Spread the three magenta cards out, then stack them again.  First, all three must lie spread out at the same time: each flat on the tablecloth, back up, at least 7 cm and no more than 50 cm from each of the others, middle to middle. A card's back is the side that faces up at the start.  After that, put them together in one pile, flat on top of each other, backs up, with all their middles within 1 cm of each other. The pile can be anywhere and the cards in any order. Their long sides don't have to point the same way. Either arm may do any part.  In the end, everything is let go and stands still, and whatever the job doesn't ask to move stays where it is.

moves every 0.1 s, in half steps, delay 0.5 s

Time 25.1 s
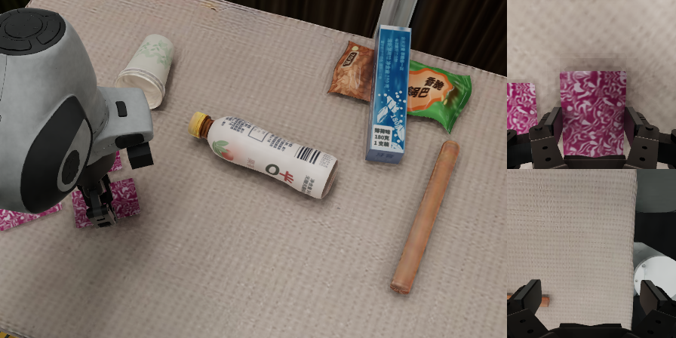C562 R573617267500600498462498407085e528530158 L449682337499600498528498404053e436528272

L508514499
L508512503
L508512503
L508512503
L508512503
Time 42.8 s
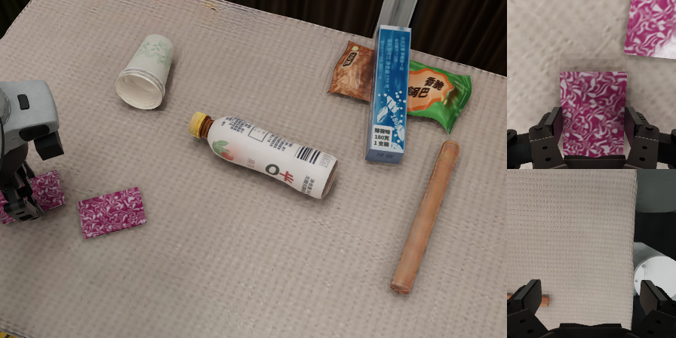C562 R573617267500600498462498407085e528530158 L423682339501600501536500407053e429529273

L561486481500508502490
L559486482500506502490
L546484487
L538490487
L532492489
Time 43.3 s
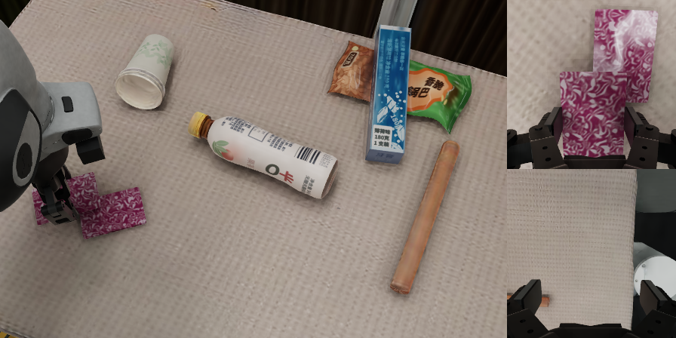C562 R573617267500600498462498407085e528530158 L438680337501600501530500405053e432527269

L528496490
L525498492
L521500493
L515504494
L509508495
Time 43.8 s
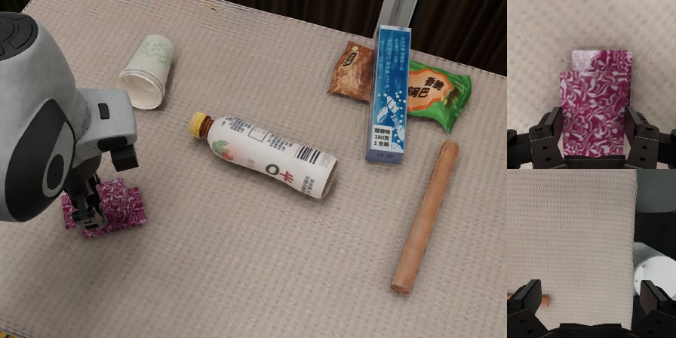C562 R573617267500600498462498407085e528530158 L446680336502600500528500404053e434527269

L505514497
L503520496
L504520499
L504516499
L506512501
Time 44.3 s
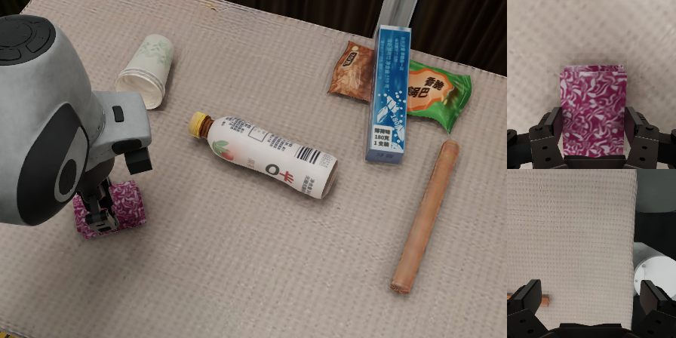C562 R573617267500600498462498407085e528530158 L450680335502600500527500404053e435527269

L506508501
L506506503
L506506503
L506506503
L504504503
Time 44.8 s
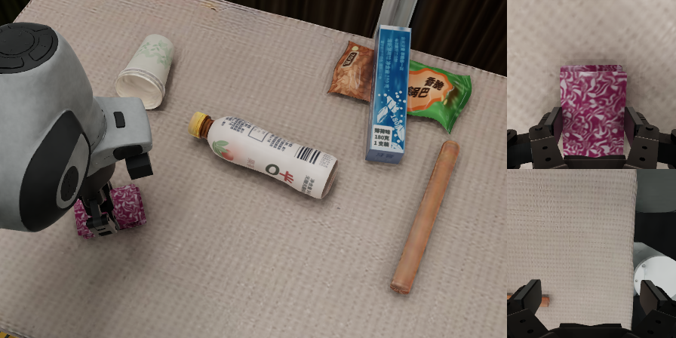C562 R573617267500600498462498407085e528530158 L450682334501600500527500404053e436528270

L502504502
hold
L499500504
L497498504
L497498504
